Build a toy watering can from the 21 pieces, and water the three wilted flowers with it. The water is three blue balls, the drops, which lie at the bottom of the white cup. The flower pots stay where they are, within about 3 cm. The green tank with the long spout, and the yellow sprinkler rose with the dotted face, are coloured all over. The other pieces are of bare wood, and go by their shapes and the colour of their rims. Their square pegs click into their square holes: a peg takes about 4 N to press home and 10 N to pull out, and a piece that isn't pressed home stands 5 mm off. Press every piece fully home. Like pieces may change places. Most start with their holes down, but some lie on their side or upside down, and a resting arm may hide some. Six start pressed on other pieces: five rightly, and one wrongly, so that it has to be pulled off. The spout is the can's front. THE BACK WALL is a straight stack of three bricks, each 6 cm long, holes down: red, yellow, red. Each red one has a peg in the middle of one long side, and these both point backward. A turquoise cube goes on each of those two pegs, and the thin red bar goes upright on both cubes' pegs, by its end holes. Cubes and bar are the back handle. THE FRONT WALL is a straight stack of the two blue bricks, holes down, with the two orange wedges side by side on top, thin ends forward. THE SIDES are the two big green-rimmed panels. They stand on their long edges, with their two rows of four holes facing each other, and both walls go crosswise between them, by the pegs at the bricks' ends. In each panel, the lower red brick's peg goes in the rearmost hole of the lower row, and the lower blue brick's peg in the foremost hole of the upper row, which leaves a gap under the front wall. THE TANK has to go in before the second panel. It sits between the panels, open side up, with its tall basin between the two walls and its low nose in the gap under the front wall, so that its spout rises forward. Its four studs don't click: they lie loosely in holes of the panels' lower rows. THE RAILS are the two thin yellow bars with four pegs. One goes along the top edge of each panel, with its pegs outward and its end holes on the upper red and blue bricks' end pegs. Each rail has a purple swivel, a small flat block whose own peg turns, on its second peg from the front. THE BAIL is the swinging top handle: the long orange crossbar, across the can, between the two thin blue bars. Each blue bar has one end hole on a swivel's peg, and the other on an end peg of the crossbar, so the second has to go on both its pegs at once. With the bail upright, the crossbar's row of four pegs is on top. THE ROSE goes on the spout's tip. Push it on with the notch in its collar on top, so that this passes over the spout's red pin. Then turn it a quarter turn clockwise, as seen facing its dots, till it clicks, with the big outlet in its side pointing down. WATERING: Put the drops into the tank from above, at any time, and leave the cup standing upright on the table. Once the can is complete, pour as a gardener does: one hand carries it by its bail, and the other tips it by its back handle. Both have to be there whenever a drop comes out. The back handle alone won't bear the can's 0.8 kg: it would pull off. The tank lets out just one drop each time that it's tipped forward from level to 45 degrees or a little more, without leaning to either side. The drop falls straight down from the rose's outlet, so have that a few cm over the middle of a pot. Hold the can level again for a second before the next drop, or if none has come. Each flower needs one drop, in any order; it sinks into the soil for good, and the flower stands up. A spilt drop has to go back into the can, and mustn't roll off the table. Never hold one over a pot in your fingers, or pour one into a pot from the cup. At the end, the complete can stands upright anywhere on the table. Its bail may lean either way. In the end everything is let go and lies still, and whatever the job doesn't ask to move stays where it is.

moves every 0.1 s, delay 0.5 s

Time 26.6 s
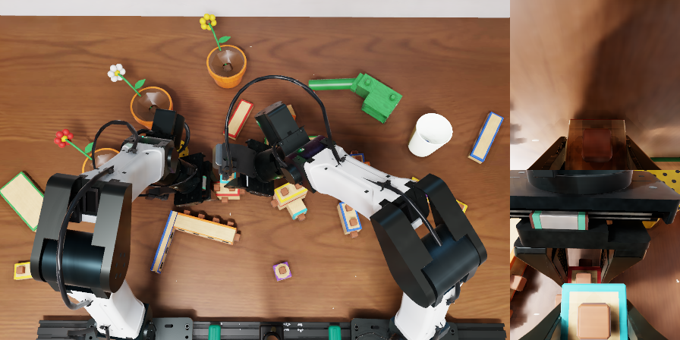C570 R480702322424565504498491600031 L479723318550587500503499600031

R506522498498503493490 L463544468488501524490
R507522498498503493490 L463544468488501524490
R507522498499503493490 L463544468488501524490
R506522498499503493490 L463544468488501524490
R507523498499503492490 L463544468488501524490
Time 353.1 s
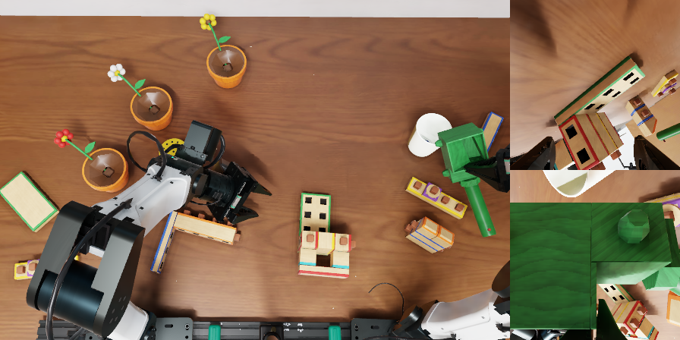C570 R591685314441574533542563434003 L505708306575566493551449569047

R445479496543448491498 L504499497496501498500
R445479494543447493498 L504500496496501498500
R446480491543448495498 L504501496496501498500
R447480489543448496498 L504501496496501498500
R451485488540451499498 L503501495496501498500
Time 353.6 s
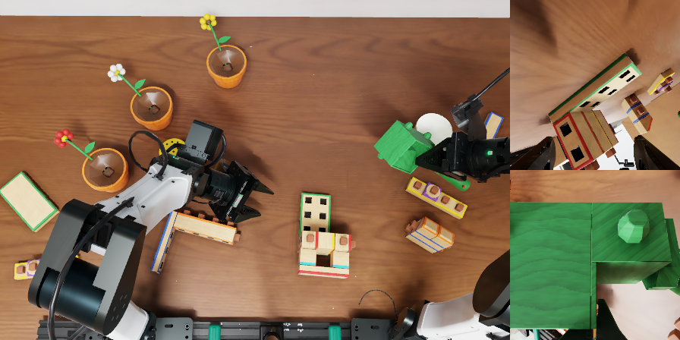C570 R570686317437575520578563507003 L506707307576565493550449570047

R455490487538454501498 L504501495496501498500
R464505490532464503498 L504501495496501498500
R471515493526471504498 L503501495496501498500
R480525494518481505498 L503501495496501498500
R485531495512488505498 L503501496496501498500
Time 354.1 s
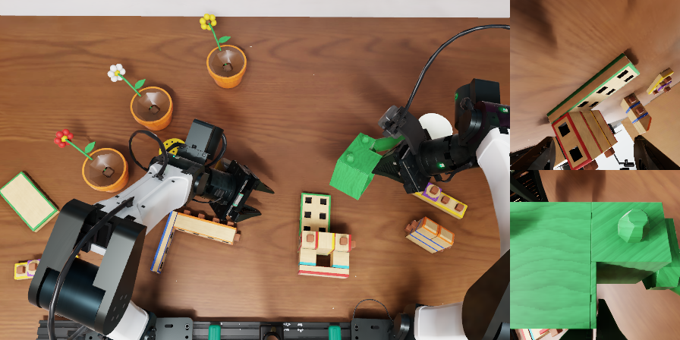C570 R548686313435576507546531583003 L506707307576565493550449570047

R489530494506493506498 L503501496496501498500
R490527493502496506498 L503501496496501498500
R491515497502498506498 L503501495496501498500
R491505499502499506498 L503501496496501498500
R491497501503499506498 L503500496496500498500
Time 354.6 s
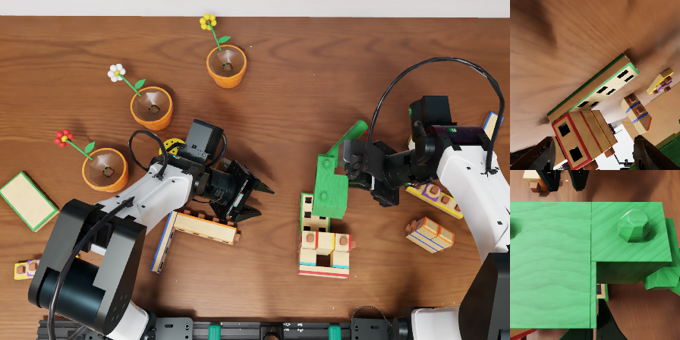C570 R539698312435576505514505599003 L506707307576565493550449570047

R491493502503499506498 L503500497497500498500
R491490503502499506498 L502500497497500499500
R491489504502499506498 L502500497497500499500
R491488504502499506498 L502500497
R491487505503499506498 L502500497
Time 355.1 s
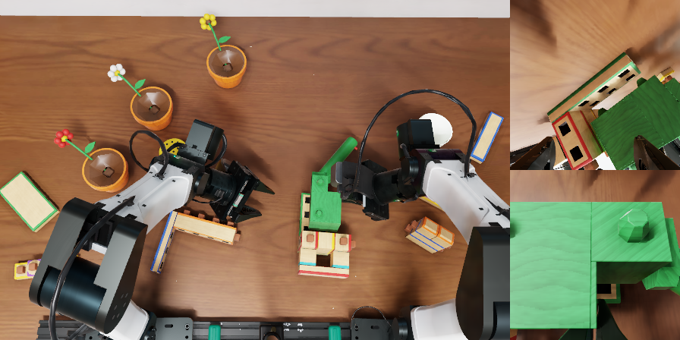C570 R539712309435576504510503599003 L506707306576564492550449570047

R491486505503499506498 L502500497
R491486505503499506498 L502500497
R491486505503499506498 L502500497
R491486505503500506498 L502501498
R491486505503500506498
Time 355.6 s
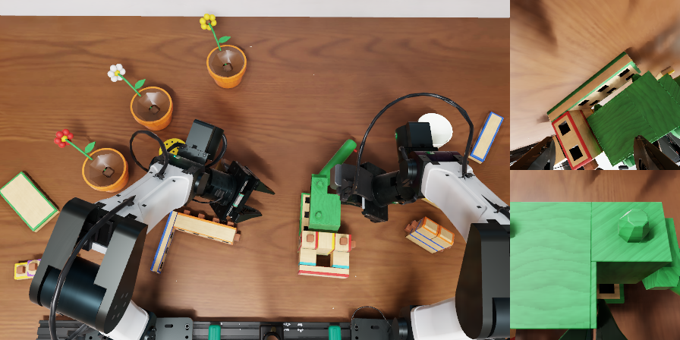C570 R539714308435576503510504599003 L506707306577564492550449570047

R491486505503500506498
R492486504502500506498
R492486504502500506498
R492486504502500506498
R492486504502500506498
R492486505503500506498
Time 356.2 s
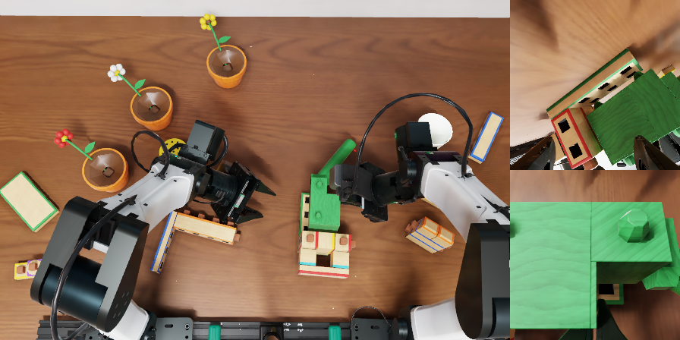C570 R539714308435576503509503600003 L507707306577563491549450571047

R493487505503500505498
R495489505502500504498
R496490505502500503498
R497491505503501502498
R497491506503501502498
R498491505
R498491505502500502498
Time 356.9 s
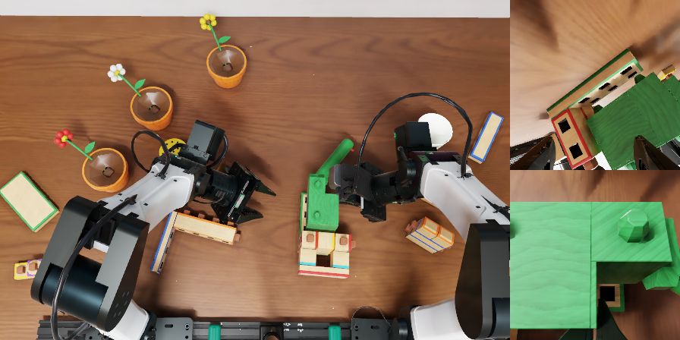C570 R537713308433574503509504600003 L507707306577563490549450572047

R498491505503500502498
R498491506503500502498
R498491506503500502498
R498491505503500502498
R498491506503500502498
R498494504504500502498
R498497502504500502498
R497500499504500503498
R496504494502500503498
R495503494
R495501496
R495498498
R496497498
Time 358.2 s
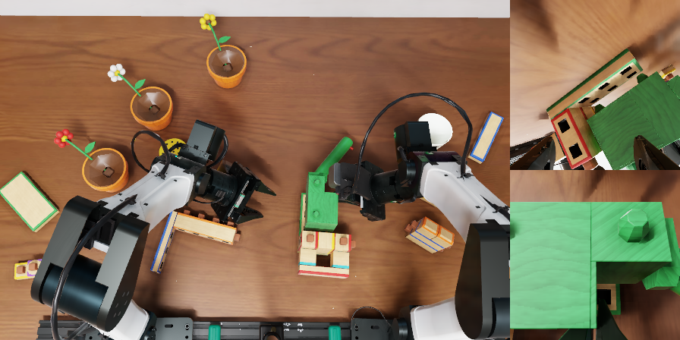C570 R537713309432573505509502600003 L507707306577563491549450572047

R497497498
R498496499
R498496499
R498496499
R498496499
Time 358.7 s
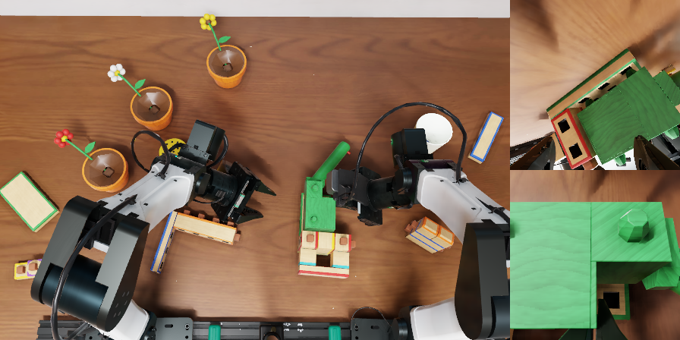C570 R536715307431573505508501600003 L507707306577563491549450572047

R498496500
R498496500
R498496500
R498496500
R498496500
R499496500
R499496500
R499496500
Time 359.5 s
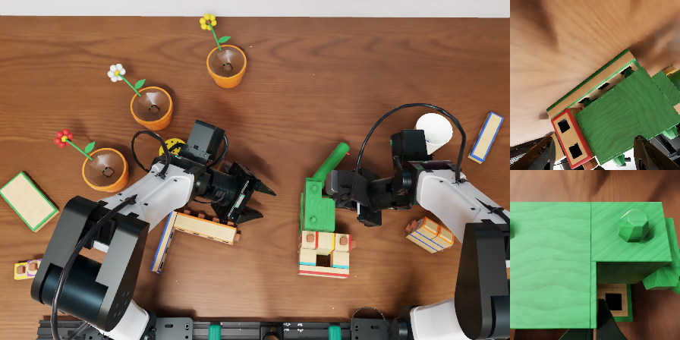C570 R536716307431572505508501600003 L507707306577563491549450572047

R499496501
R499496501
R499496501
R499496501
R499496501
R499497501
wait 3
R500503500
R500505500499500500498
R500508499
R501511499497501499498
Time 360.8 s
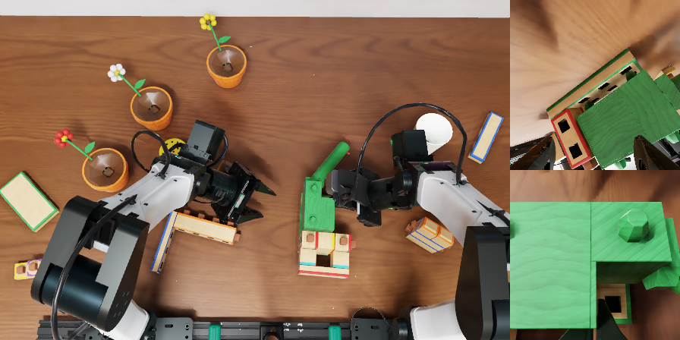C570 R535715307430571505509501600003 L507707306577563491549450572047

R501513497495501499498
R502515496494500498498
R503516494494500497498
R504515494495500496498
R504515494495500496498
R504515494495500496498
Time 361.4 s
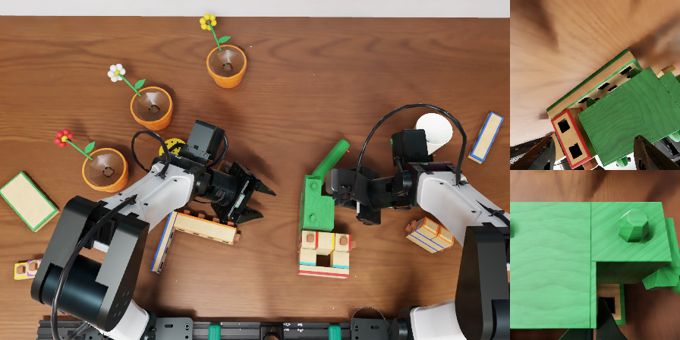C570 R535715308430571507509499600003 L507707306577563491549450572047

R504515494495500496498
R504515494495500496498
R504515494495500496498
R505515494495500496498
R505515494495500496498
R505515494495500495498
R506514494496500495498
R506515494496500495498
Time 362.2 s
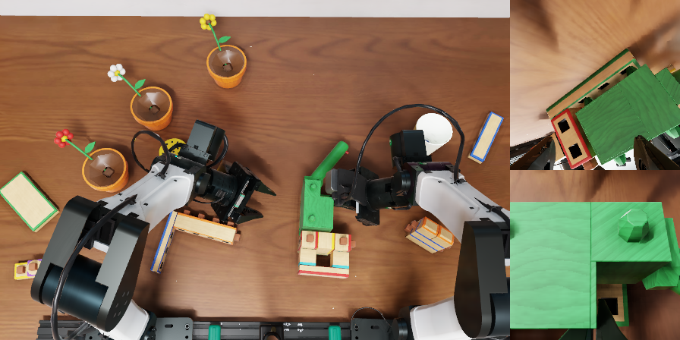C570 R535716308429571506509500600003 L507707306577563491549450572047

R507516492495500494498
R509517490494500493498
R510519488493500492498
R512520487492500491498
R513522485492500490498
R515523483491500489498
R514523484491501490498
R514522484491501490498
R512517490494501492498
R511515491494500493498
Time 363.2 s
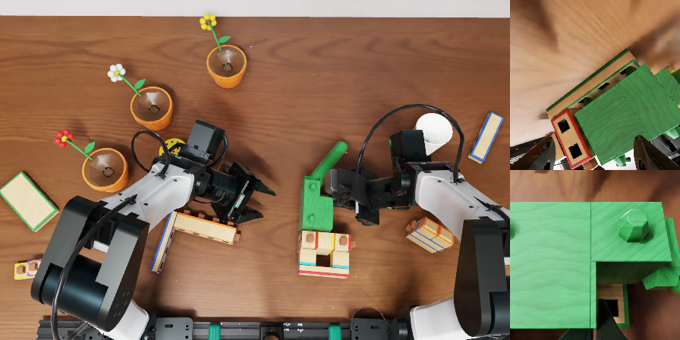C570 R535716308429570506509501600003 L507707306577563491549450572047

R511515491494500493498
R511515492495500493498
R511515492494501493498
R511515492494501493498
R511515492494501493498
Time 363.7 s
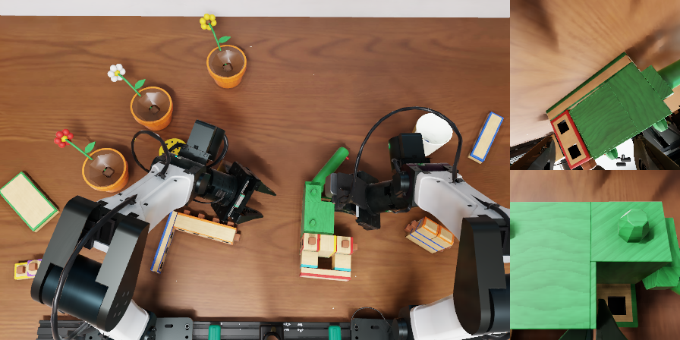C570 R536718306431572503509504600003 L507707306577563491549450572047

R511515492494501493498
R511515492494501493498
R511515492494501493498
R510514492495501493498
R510514492495501493498
R506509495498500495498
R502503499502500498498
R503504498502500498498
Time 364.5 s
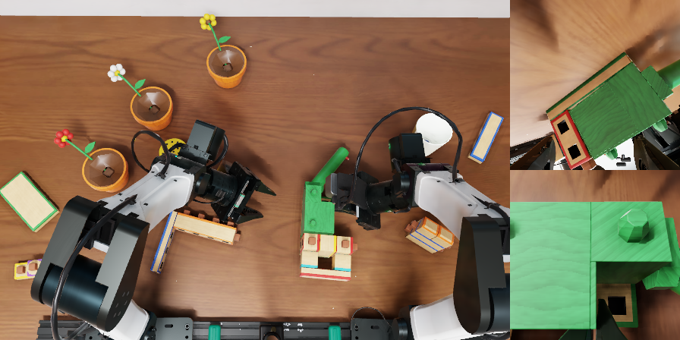C570 R536718306431572503508504600003 L507707306577563491549450572047

R504506497502500497498
R505507496501500496498
R506509496500500495498
R507510496500500494498
R508511495499500493498
R509512495499500493498
R510513495499500492498
R509513495499500493498
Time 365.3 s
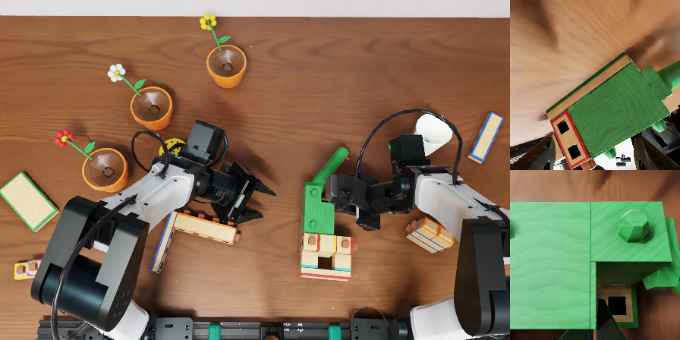C570 R536718306431572504508502600003 L507707306577563491549450572047

R509512495498501493498
R509512494498501493498
R509512494498501493498
R506508496499501495498
R503504498499501498498
R502502498499501499498
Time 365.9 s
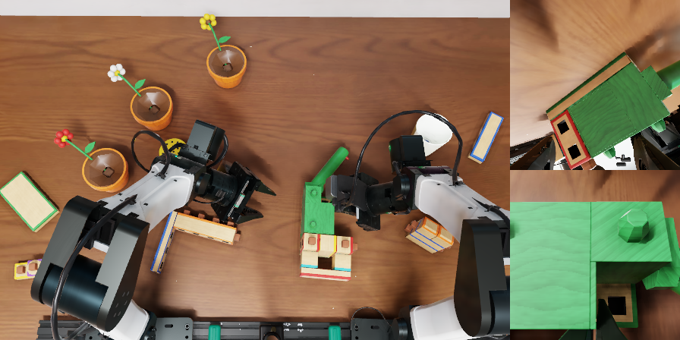C570 R536718306431572505508501600003 L507707306577563491549450572047

R502501499500501499498
R502501499
R502501498
R502501498
R502501498
R502501498
R502501498
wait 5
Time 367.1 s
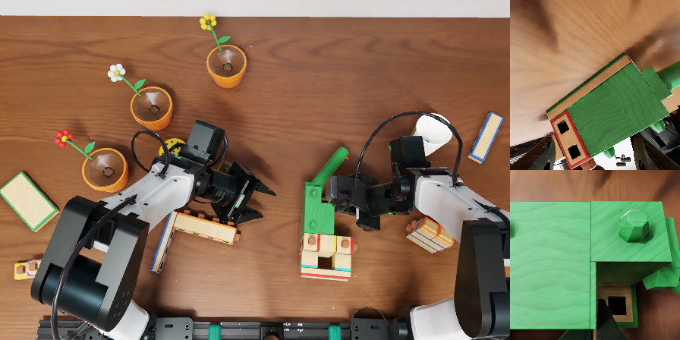C570 R536718305431572505508500600003 L507707306577563490549450572047

hold
R501501501500500499515
R501501501500500499515
R500500501500500500511
R499498502
R498497502
R497496502
R498496502 L497497501503501500500
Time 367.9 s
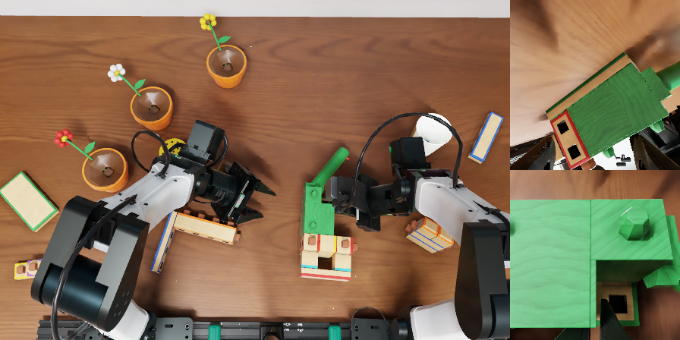C570 R537719305432573505509501600016 L507707306577563490549450572047

R498495502 L495495502505501501500
R500492502 L487487506514502503500
R503489503501499503500 L480480510522502505500
R508485505503499502500 L468469515534503509500
R511480508504498502500 L457467515540503513500
R513477511503499499500 L447469511543504519500
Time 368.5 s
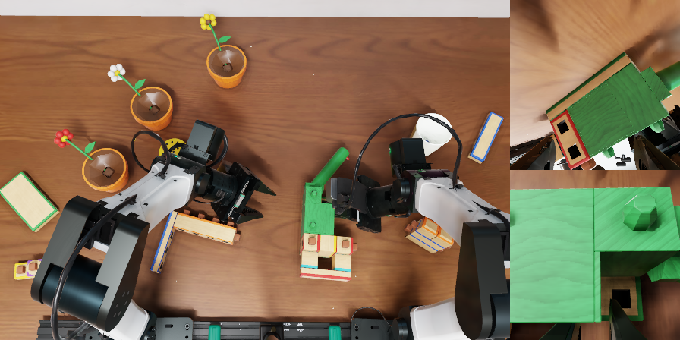C570 R537720304433574505509502600017 L507707306577563490549450571047

R514477512502499497500 L441473507544504524500
R516482509496500491500 L437475503544504529500
R517488506490502486500 L434477500544504532500
R520491505486504479500 L432480495541503536500
R523493502482506474500 L431482492538501539500
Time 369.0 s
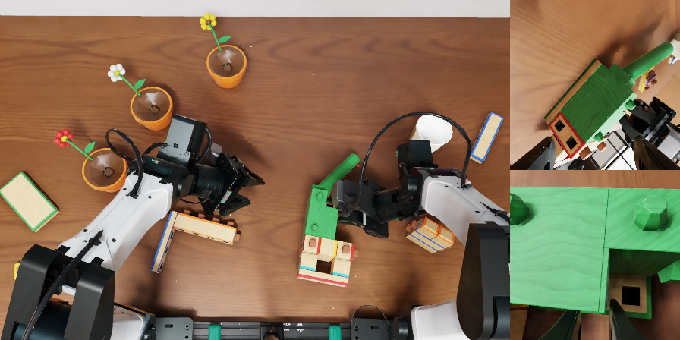C570 R540718301433574500510510599017 L499695309573567510554434552047

R525493500481507469500 L431485487534500542500
R528493499481507466500 L430486483531498544500
R531492501484507463540 L433491480526496544500
R533493502486507460540 L437493478522495543500
R535496505489506458536 L447498480516495538500
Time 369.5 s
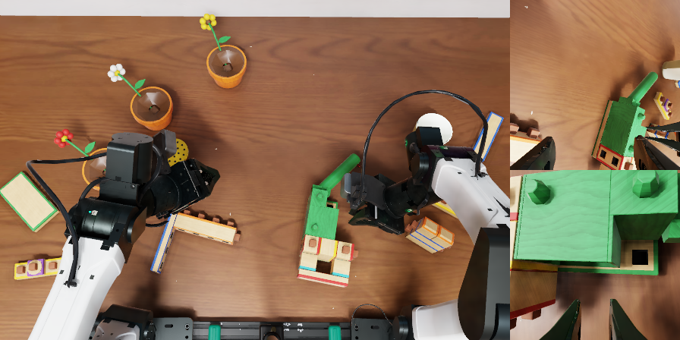C570 R548712297447583487516526595017 L478680308553570548575435511047

R536498507492505457519 L455503483510494533500
R537500511495504457509 L468507488505495525500
R536499514498502456500 L476508491502496518500
R534498518502500458500 L482510494500496512500
R532496521504498460500 L486511496499497509500
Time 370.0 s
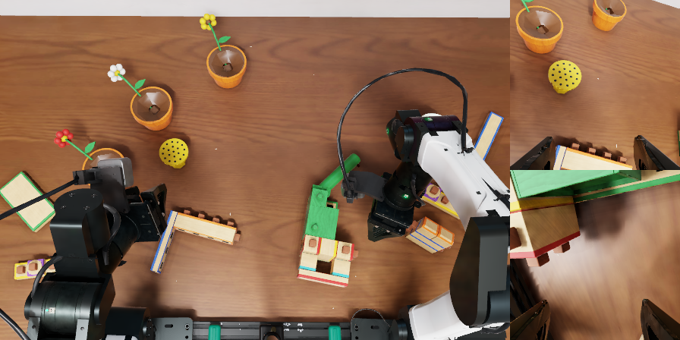C570 R559708291486592463537540584061 L456670300520559578596474495047

R527497521506497467500 L489511497498497506500
R523498520507496472500 L491511497498497505500
R517500516506496481500 L491510497498497505500
R512501512504497487500 L492510497498497504500
R507503509502497493500 L492510497498497504500
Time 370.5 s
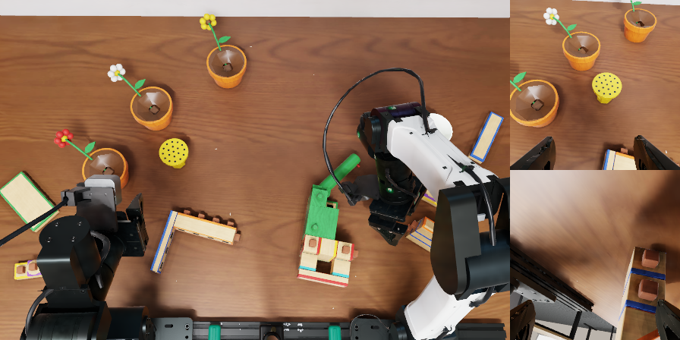C570 R573707291533582453557523579075 L448669297506554584600496496047

R504504506501498496500 L492510498498497504500
R501505505 L492510498498497504500
R500505504 L492510498498497504500
R499505504 L492510498498497504500
R499505504 L493510498498497504500
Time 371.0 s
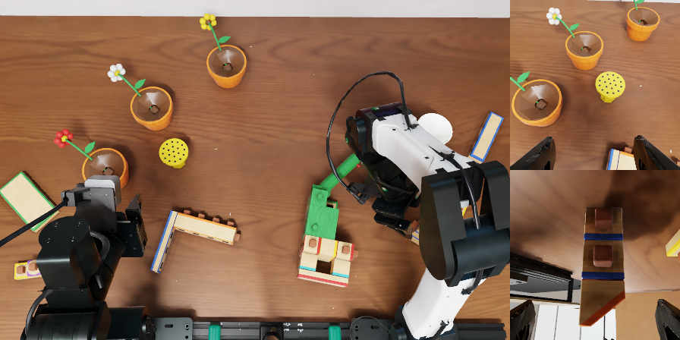C570 R581706294556571458558502581075 L448669296505555584600497496047

R499505504 L494508498499498503500
R499505504 L496505498
R499505503 L497503498
R499505503 L497503499
R499503503 L498503499
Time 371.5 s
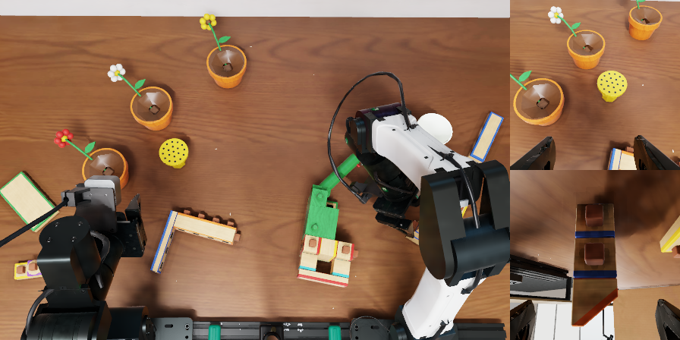C570 R582706295558570459558500582075 L447670296503556583600499498047

R499502503 L499503499
R499503503 L499502499
R498503503 L499502499
R499502503 L499502499
R499502503 L499502499
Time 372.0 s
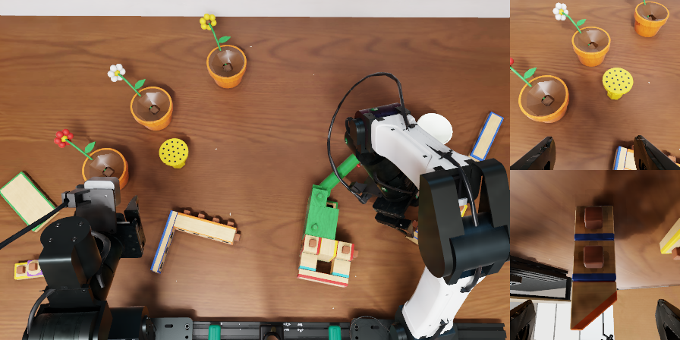C570 R582706295558570459558500582075 L446671296501556583600500498047

R498502503 L499502499
R498502503 L499502499
R498502503 L499502499
R498502503
R499502503
R499502503
R499501503
R499501503
R498501503
